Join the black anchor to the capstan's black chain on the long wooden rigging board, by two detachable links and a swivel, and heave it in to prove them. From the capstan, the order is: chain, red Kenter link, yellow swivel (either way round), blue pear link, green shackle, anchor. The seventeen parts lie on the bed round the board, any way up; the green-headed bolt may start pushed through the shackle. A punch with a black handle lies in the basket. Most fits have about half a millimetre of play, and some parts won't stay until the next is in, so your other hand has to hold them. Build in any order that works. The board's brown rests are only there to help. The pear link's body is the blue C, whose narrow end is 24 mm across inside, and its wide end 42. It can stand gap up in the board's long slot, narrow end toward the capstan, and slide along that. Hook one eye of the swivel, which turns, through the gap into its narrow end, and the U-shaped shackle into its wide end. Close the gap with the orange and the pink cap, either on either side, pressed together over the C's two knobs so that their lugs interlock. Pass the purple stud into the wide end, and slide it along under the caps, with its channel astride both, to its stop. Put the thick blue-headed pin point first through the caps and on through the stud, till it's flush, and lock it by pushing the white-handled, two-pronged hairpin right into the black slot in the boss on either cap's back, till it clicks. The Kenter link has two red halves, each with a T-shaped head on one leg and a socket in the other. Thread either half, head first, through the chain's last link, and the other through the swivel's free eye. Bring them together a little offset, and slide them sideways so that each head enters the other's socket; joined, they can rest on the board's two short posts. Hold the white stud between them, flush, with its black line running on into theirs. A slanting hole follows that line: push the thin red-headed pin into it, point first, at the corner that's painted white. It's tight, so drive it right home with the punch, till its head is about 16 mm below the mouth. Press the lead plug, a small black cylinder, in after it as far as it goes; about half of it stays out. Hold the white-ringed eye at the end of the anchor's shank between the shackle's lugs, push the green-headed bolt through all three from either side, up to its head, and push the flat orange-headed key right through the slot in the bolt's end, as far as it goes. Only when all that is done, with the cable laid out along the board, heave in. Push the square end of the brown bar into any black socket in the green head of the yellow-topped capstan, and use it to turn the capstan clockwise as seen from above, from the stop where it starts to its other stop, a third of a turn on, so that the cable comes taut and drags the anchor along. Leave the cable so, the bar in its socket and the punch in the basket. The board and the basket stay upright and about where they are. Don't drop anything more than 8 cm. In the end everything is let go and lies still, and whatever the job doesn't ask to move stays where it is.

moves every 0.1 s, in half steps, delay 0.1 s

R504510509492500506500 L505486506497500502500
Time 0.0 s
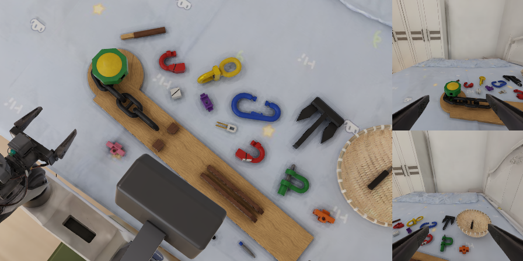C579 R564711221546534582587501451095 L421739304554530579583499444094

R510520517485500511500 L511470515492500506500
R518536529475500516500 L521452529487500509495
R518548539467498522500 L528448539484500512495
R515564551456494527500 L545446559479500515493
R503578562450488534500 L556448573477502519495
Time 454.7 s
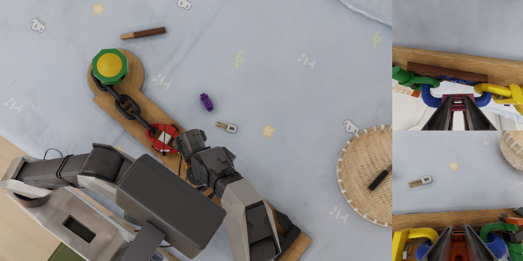C579 R519781274534594504570478432020 L510780265564561547429524567020

R491500494 L503498508
R493500498 L502500506
R494500499500498503490 L501500504
R496500501 L500500503501500502490
R496500501 L501500504
R496500501 L501500504
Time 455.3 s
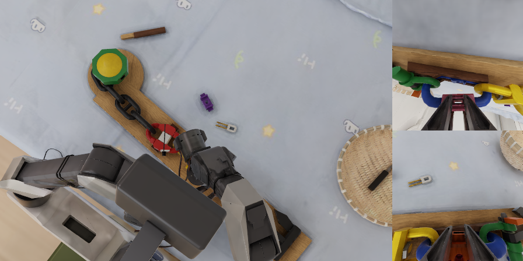C579 R519781274534594504570477432020 L510780265564561547429523567020

R496500501 L500500503
R496500501 L500500503
R496500501 L501500504
L501500504
L501500504
L500500503
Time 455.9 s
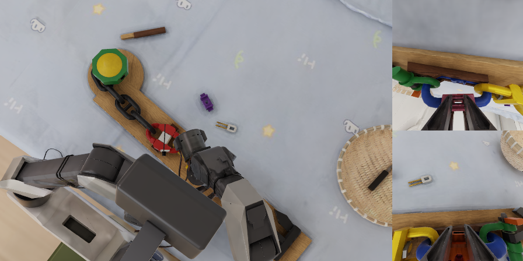C579 R518781274534594504571477433020 L510780265564561547429523567020

L500500503500498500517
L501500504500498500517
L500502503500500500513
L498502504
L498502504
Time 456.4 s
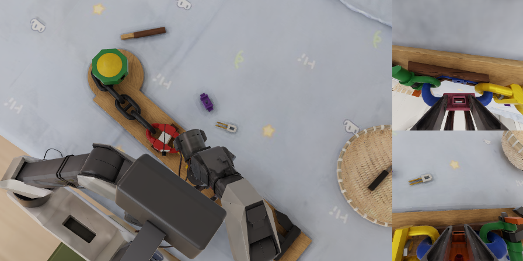C579 R518781274533594504571478433020 L511780265564560547429524566035

L498502504
L498502504
L493502500
L488502494
L483494490
L480486483
R504500502 L474478474
R504500502 L470474470
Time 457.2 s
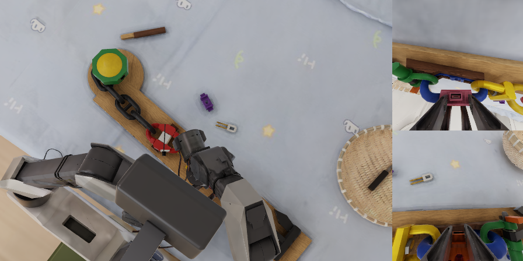C579 R517781274533594504571478433020 L508778265563559550427524564035

L470478470500506503500
L476480473500506503500
L484490482
L491498487
L493502490
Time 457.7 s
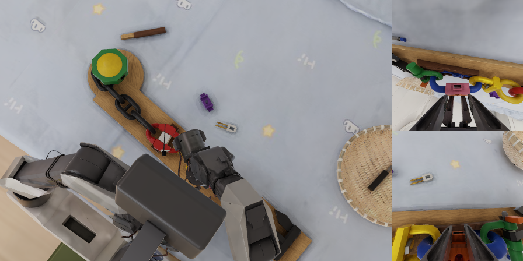C579 R517781274533594504571478433020 L504773262563560549427524564035

L493504490
L494504492
L494504492
L494502492
L496502495
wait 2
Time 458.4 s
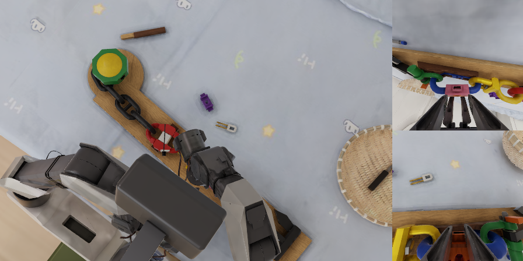C579 R518781274533594504571478433020 L503774261563560548428523565035

hold
L484492502495496496500
L469484505488492494500
L461478511481486491500
L459474518476480488500
L458476528471474484507
L460478537464470482507
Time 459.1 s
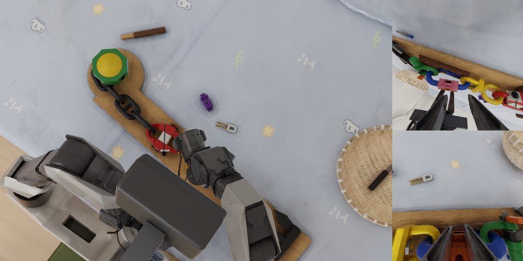C579 R518781274533594504571478433020 L493770265562564545422545543040

L461480546459464478508
L463482552458458476505
L470486554458458476506
L474488556457458475500
L478492558457456475506
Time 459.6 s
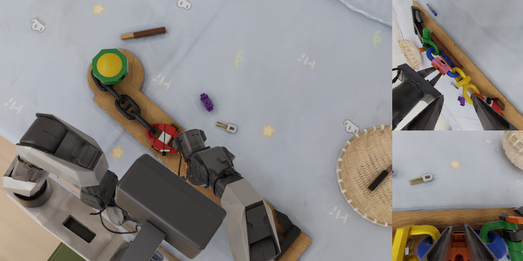C579 R518781274533594504571478433020 L485768274560569541426567497049

L482494560458454476500
L488496561458454476506
L492498563458454476500
L496502565460452475506
L498504566460452475500
